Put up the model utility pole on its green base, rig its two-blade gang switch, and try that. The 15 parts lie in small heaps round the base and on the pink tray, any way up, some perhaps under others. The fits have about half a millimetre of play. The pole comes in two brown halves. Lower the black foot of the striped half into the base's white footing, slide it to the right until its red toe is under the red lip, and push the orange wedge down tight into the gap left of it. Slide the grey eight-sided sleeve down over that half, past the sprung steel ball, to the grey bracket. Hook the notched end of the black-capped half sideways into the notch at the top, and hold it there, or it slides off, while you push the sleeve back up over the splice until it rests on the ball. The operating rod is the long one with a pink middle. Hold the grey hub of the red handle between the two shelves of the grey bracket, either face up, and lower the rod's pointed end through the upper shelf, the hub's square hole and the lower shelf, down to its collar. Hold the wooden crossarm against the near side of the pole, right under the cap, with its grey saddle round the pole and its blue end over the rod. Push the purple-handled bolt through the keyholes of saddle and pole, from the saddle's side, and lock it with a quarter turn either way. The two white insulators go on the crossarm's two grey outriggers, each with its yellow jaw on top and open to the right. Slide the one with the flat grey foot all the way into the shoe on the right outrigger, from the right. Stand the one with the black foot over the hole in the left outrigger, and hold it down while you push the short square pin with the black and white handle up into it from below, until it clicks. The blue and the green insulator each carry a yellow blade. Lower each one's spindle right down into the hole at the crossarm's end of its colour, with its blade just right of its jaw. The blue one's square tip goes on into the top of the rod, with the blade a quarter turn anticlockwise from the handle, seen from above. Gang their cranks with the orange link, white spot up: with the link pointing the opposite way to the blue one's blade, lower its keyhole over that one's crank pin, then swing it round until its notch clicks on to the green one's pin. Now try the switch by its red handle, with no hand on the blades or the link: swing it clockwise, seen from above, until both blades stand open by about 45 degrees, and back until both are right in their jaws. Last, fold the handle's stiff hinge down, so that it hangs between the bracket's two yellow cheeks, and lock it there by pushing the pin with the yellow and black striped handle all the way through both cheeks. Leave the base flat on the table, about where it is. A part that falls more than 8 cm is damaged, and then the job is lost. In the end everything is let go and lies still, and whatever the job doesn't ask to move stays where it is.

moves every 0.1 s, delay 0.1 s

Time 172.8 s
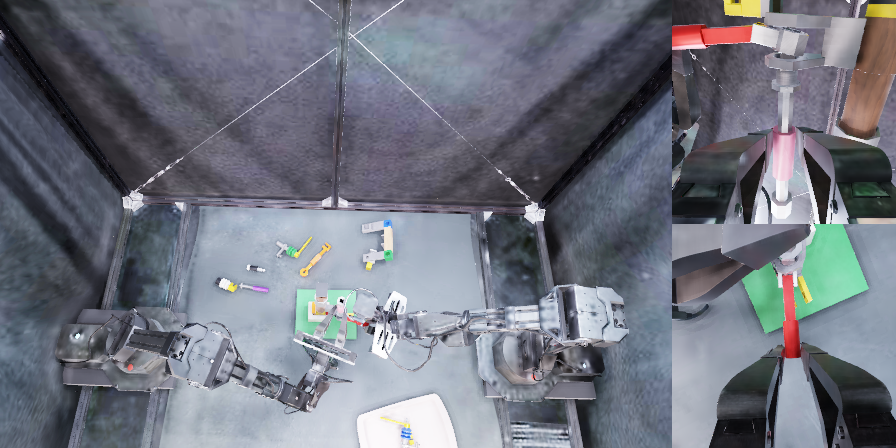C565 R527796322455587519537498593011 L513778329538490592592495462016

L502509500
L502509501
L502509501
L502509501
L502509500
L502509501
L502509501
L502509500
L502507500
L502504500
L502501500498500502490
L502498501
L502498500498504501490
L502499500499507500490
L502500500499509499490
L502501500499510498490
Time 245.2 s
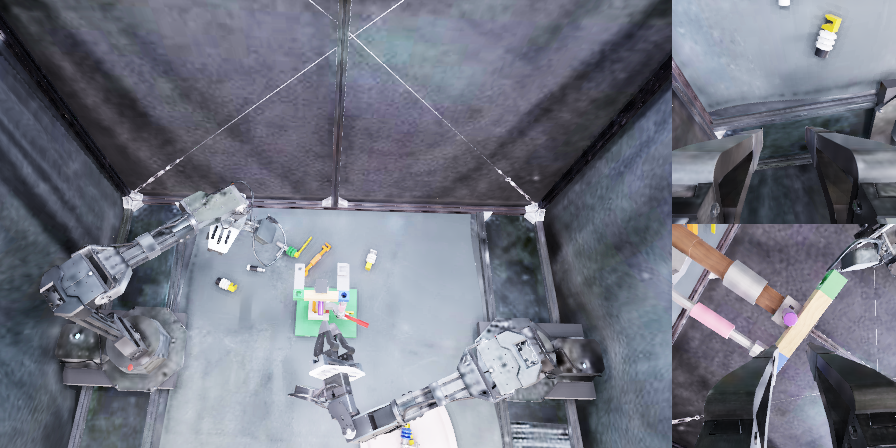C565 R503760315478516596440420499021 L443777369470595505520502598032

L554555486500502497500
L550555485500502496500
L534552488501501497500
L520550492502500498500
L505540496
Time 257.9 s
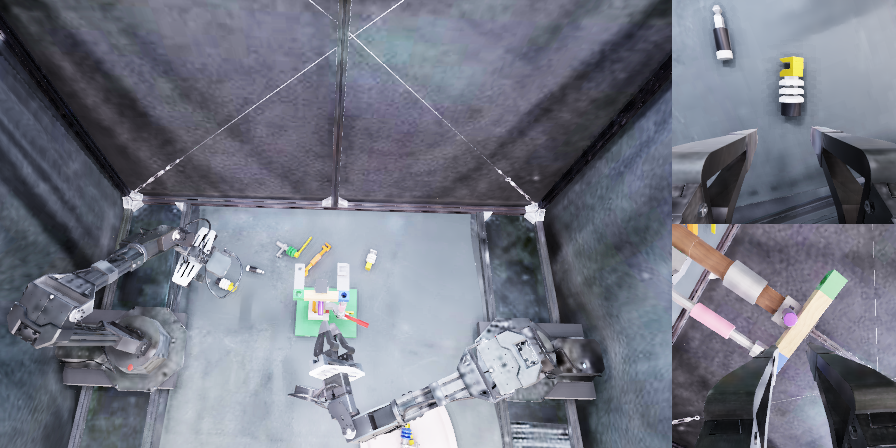C565 R503760315477516596440420499021 L428802358526596494539495592040

L497510493495499502500
L498507495497499501500
L498504497
L499502498
hold
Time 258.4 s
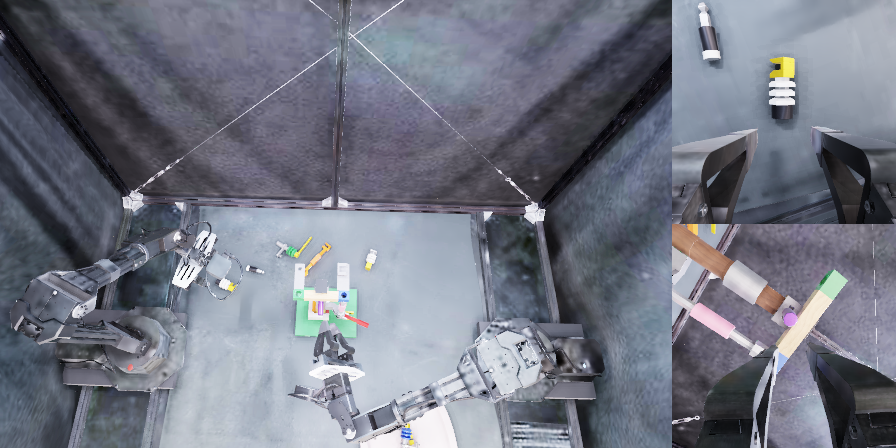C565 R503760315477516596440420499021 L427804357525596491539499592040

hold
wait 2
L502508500
L504516500
L505520499
L506520497500500500500
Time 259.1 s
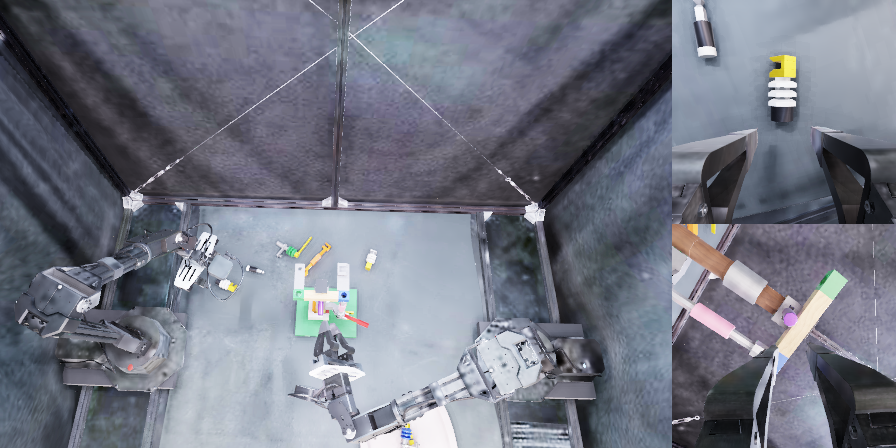C565 R503760315477516596440420499021 L428809357525596491537499593040

L506517497
L506515497
L504509497
L503504497
L502501498
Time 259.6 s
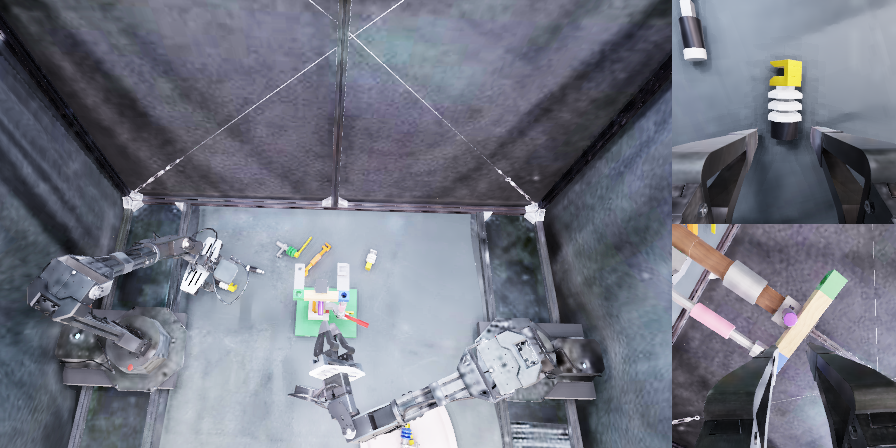C565 R503760315477516596440420499021 L429814356525596491536499593040

L502500498
L501500498
L501500498
hold
hold
L501500499500501500460
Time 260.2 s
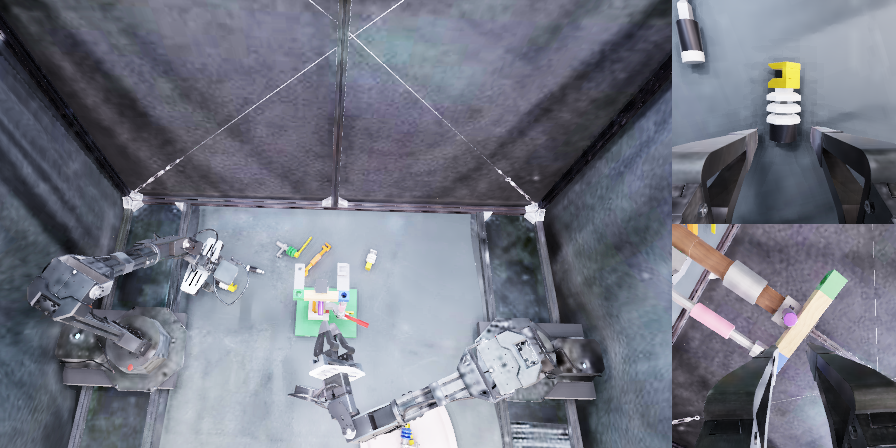C565 R503760315477516596440420499021 L430814356525596491537499593040

L501500500500501500460
L500500500500500500475
L500500500499500500482
L500500500499500500482
L499500499499500500482
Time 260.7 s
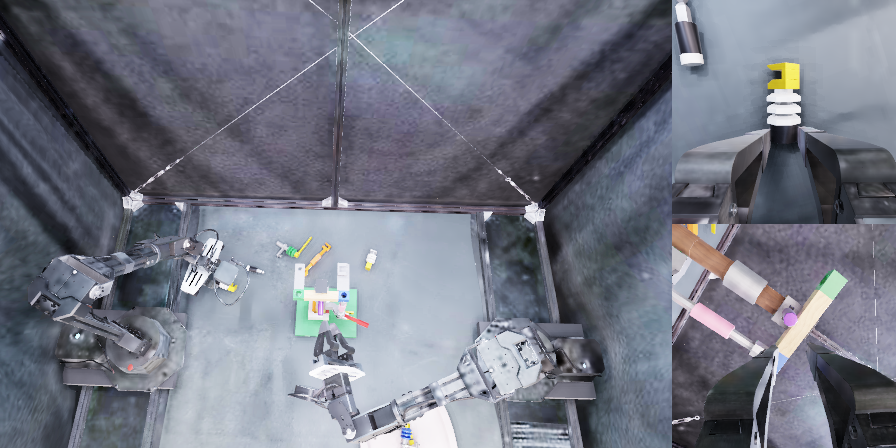C565 R503760315477516596440420499021 L430814356525596490538499593020

L499490500
L499480501500498501490
L500472503
L502469506
L503477506
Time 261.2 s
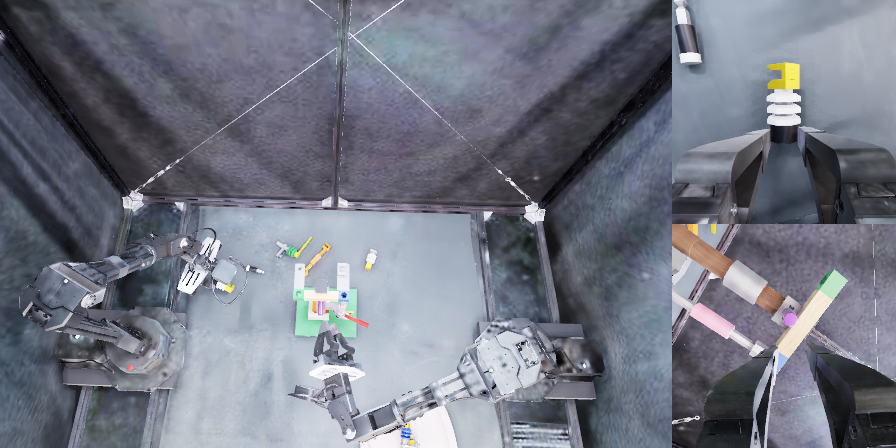C565 R503760315477516596440420499021 L429808354523597489537502593020

L503487506
L503493505
L503494506
L504494506
L504494506
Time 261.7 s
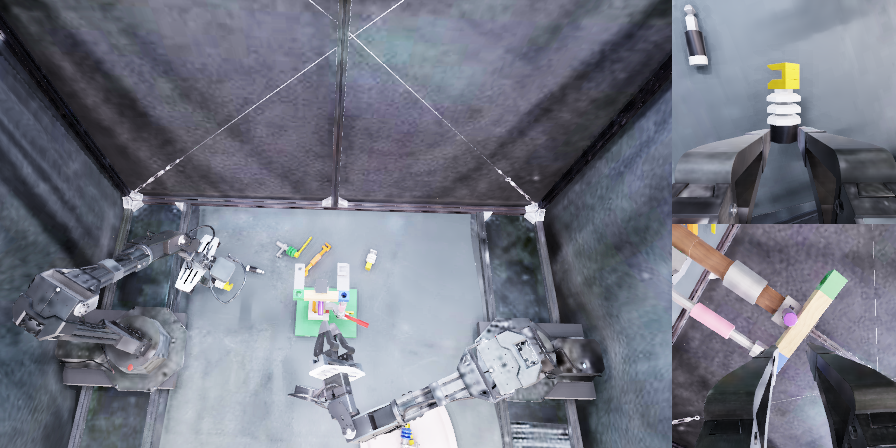C565 R503760315477516596440420499021 L429805355523597489537501593020

L503496504
L502498503
L501498502
hold
hold
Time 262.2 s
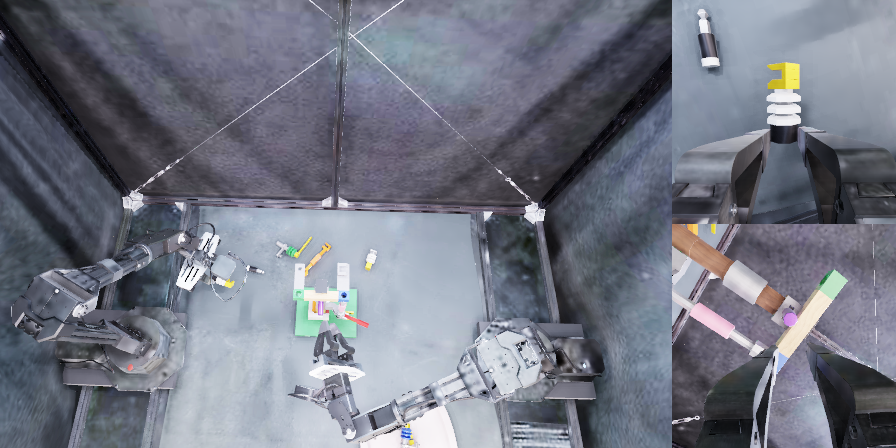C565 R503760315477516596440420499021 L429804356524597491537500593020

hold
hold
R495513504495496495521 L513500494498503497490
R491526506490492490522 L526500488497506494490
R488541510480485486513 L546500476495511490490
R487550513473481484500 L558500468493514487490
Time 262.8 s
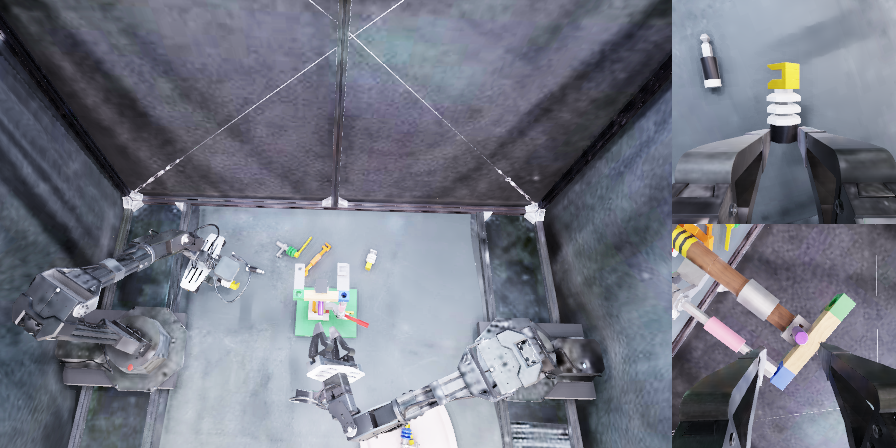C565 R500768315470529591432427501042 L437804352530594486542500591020

R490554507468476486500 L565499457491515486490
R492555499465473489500 L565498452491514486490
R496550485463471495500 L563496446490514486490
R499545477462472500500 L560496442490513487490
R500534471463473508500 L554496438490512488490
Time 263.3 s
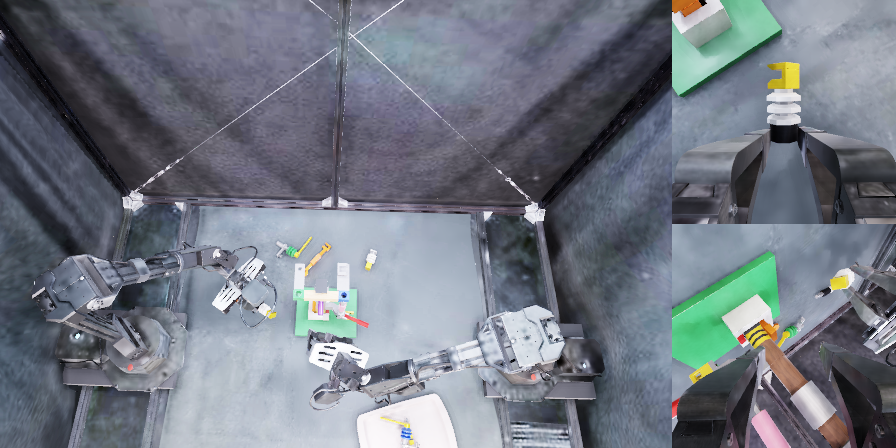C565 R497792312449573546419441504042 L466802330543583466562500578020

R501524469463475514500 L549496437490511488490
R505515469464479518500 L540496442491510490490
R508508470463483521500 L532497449492508493490
R508499477465488523500 L522498461494505495490
R509494483468491525500 L516498470495504496490
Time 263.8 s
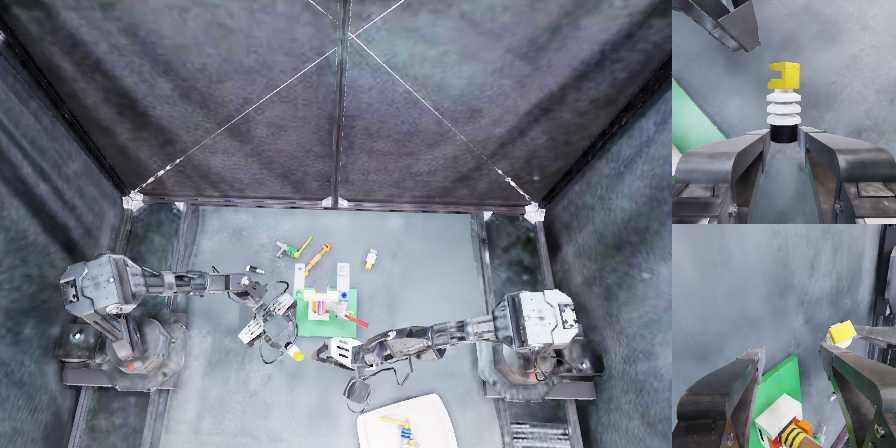C565 R499798298424563485435425514042 L483800306547572449573500568020

R499489499475499526500 L509499484497502498490
R490486511480505527500 L504500494
R483492513488507518500
R480500510493506510500
R485504506496504504500
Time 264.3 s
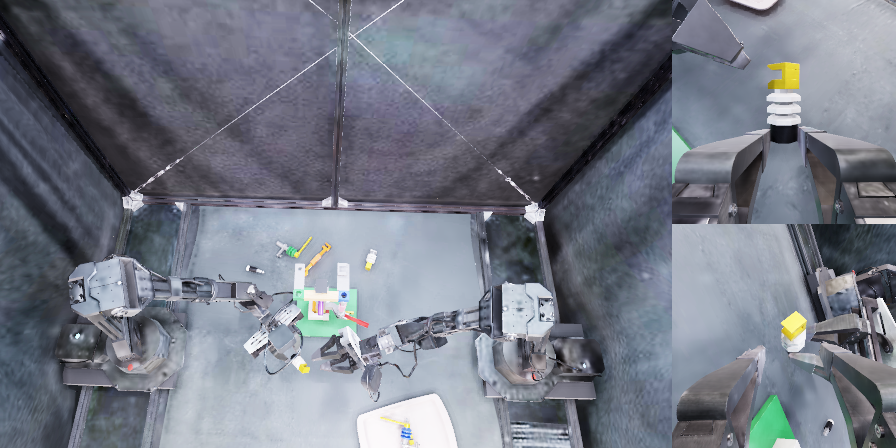C565 R494792298408530474462414534042 L485800302548570447574500567020

R492504504498503502500
R496504503
R498505502
R498504501
R498504501
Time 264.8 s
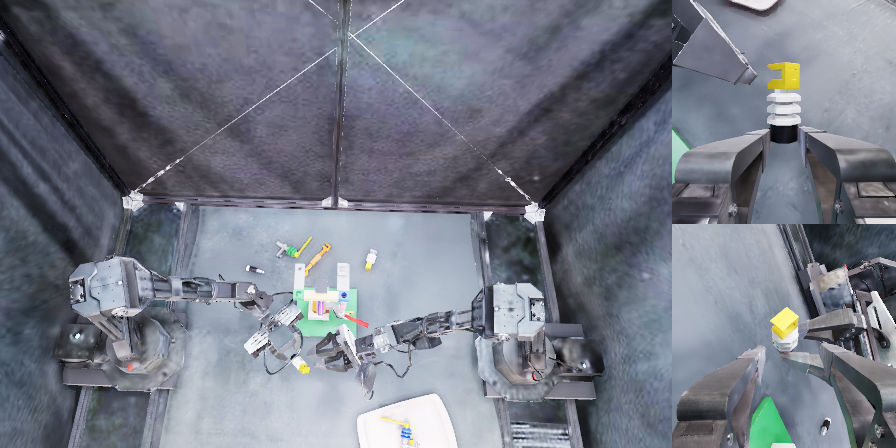C565 R493792299407529475464414535042 L485800302548570446574500567020

R499503500
hold
hold
hold
hold
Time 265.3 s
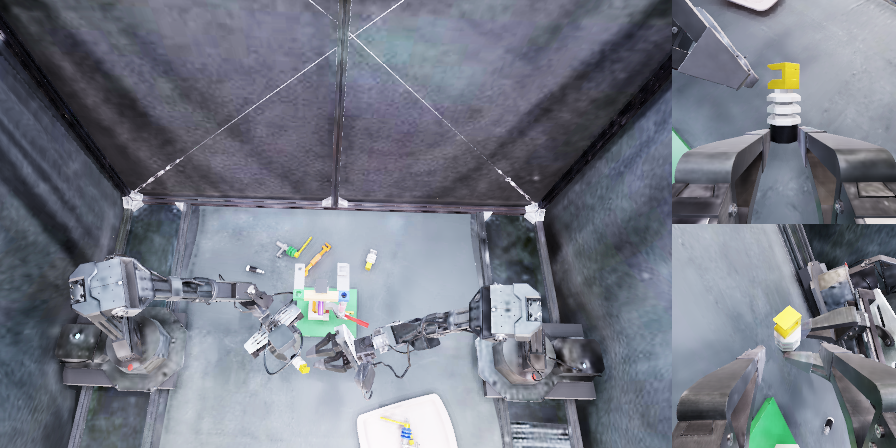C565 R493793299407528476464414536042 L485800302548569446574500567020

R491505498499500501500
R482509496498501503500
R478508494498500503500
R479506493
R487502497
R495501499
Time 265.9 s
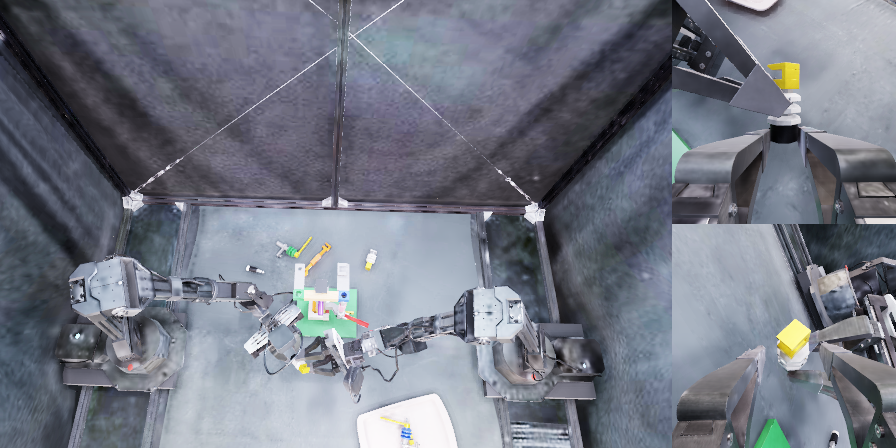C565 R485796297406525475467413537042 L485800302548569446574500567020

hold
hold
R500500500500501499460
R500500500500501499460
R500499500500500500472
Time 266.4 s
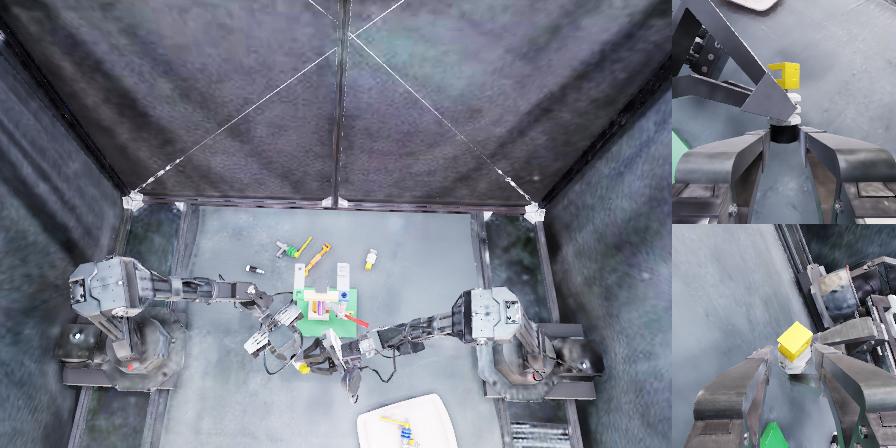C565 R485797298406525476467414538023 L485800302548570446574500567020

R500498500500500500478
R500499500500500500478
R500499500500500500478
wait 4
L500499500500500500515
L500500500500499500515
L500500500501500500513
hold
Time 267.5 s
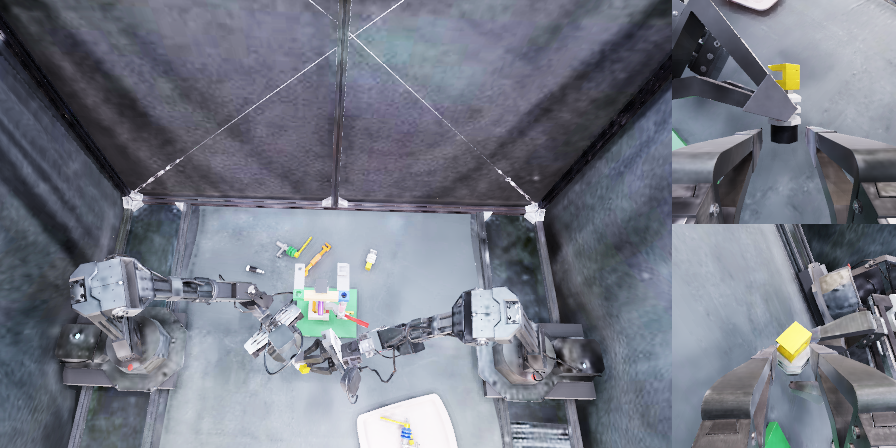C565 R485797297407526476466414538023 L485800302548570447574500567033

hold
hold
hold
L496494504
L492490508
L487483514
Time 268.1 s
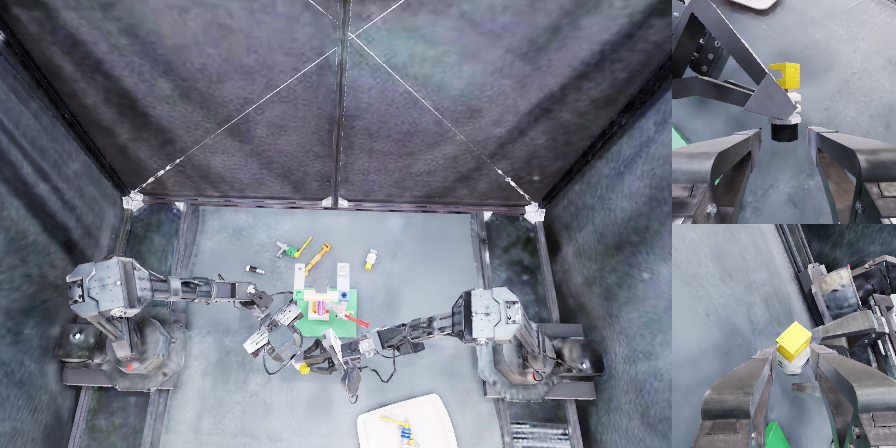C565 R485797297406526476467414538023 L484799302548570447575499566034

L483479520
L477476525500499503500
L473476529501499505500
L467483543505495514500
L462489556509492522500
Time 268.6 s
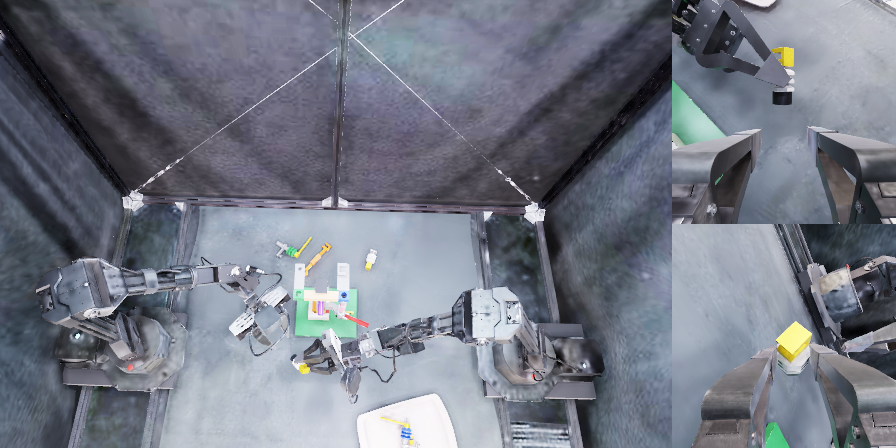C565 R485796297406525476467414538023 L472789316541577451571507570034

L462497567513487526500
L463503571516484528500
L467506574519481527500
L469508576520479526500
L473514574520478523500
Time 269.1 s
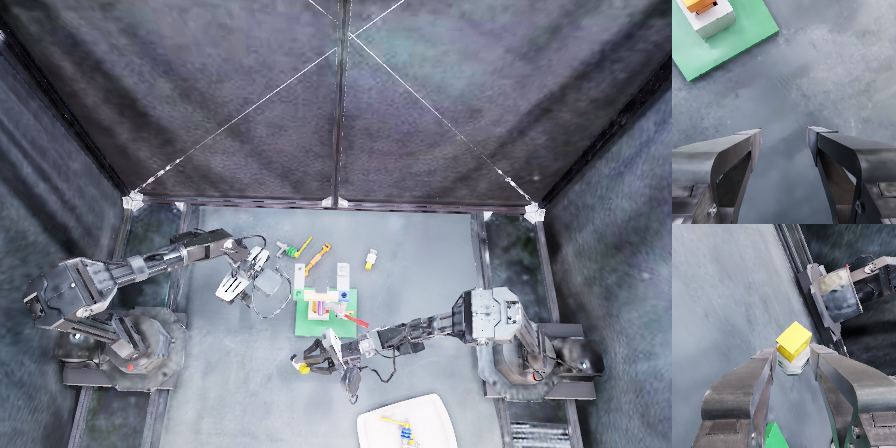C565 R485796297406525476467414538023 L455791346514597481542511590034

L476519572520479520500
L484527556516485514500
L492533542512490509500
L497532525507495504500
L500528514504498501500
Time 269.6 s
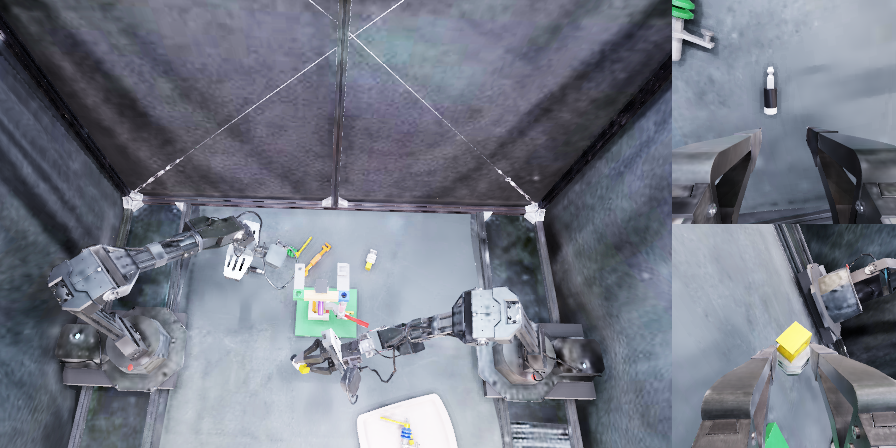C565 R485796297406525476467414538023 L450800364500600501523499597034

L499518506
L497511503
L497506502
L497505501
L497505501
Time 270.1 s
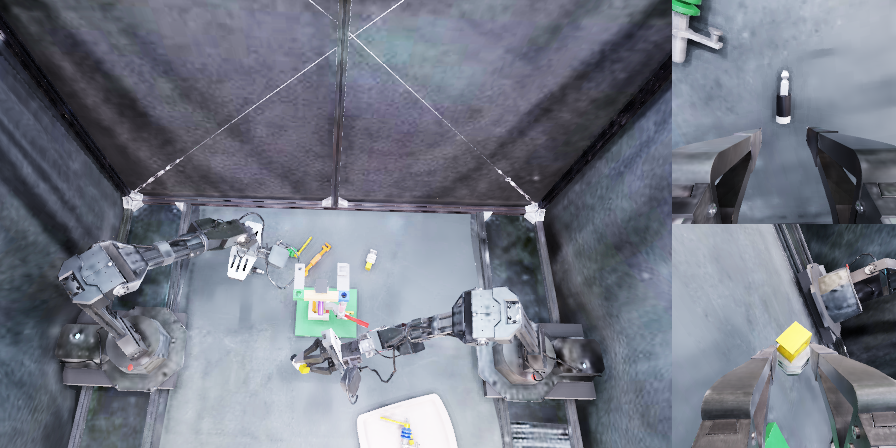C565 R485796297406525476467414538023 L450804366500600502523498597034

L497505501
L498503501
L498502501
hold
hold
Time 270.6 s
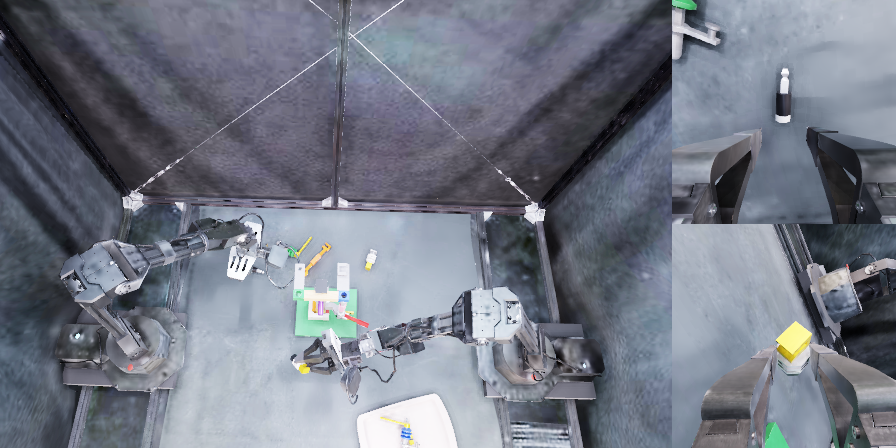C565 R485796297406525476467414538023 L449805366499600502523498597034

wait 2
L500508500
L501516501499501501500
L501521501
L500520500
L500517500
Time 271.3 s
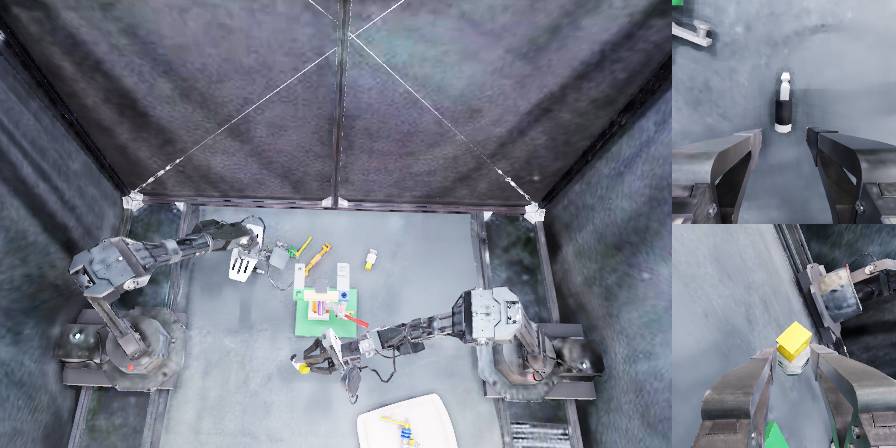C565 R485796297406525476467414538023 L449811366498600501523499597034

L500515500
L500509500
L500504500
hold
hold
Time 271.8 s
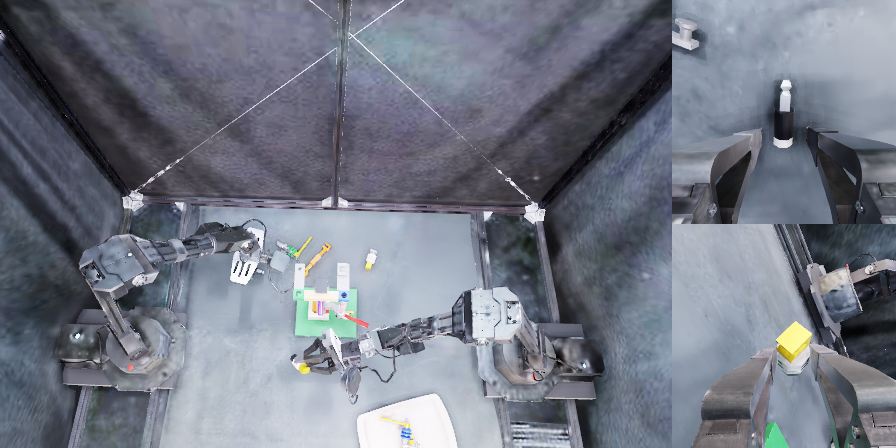C565 R485796297406525476467414538023 L449815366498600501523499597034

hold
L500500500500501500466
L500500500500501500466
L500500500500501500481
L500500500500500500488
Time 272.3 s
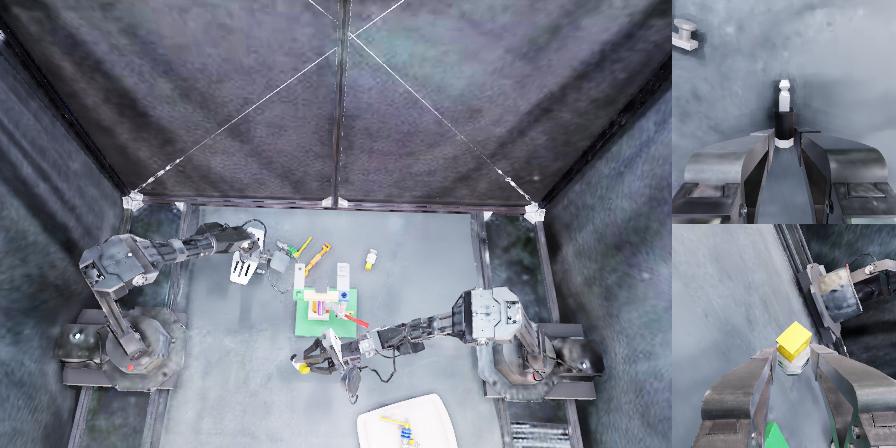C565 R485796297406525476467414538023 L449815366498600501524499597013

L500500500500500500488
L500500500500500500488
L500490500
L500480500500499500490
L501471501
L504466503
L505474504
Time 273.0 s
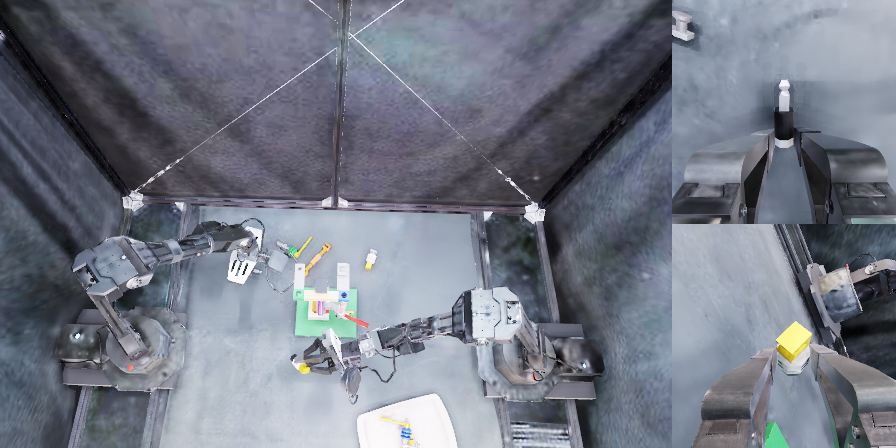C565 R485796297406525476467414538023 L448809365496600500524501597013

L505483504
L506490504
L506491505
L506492505
L506492505
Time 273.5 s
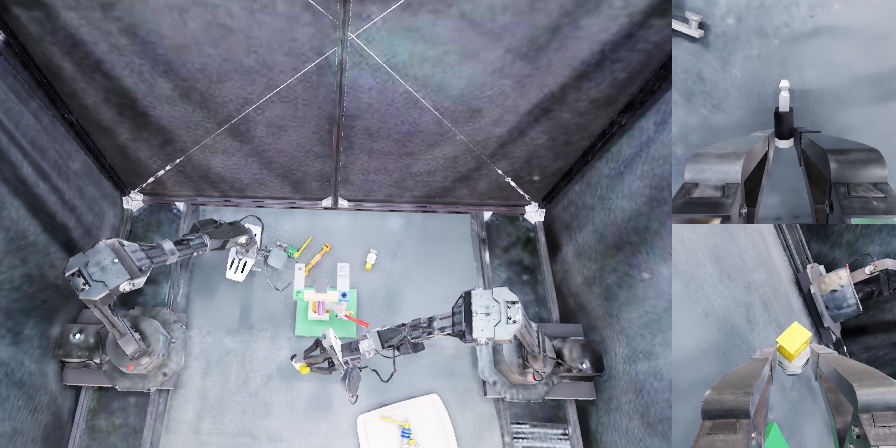C565 R485796297406525476467414538023 L448807365497600500524501597013

L505494503
L502496502
L501498501
hold
hold
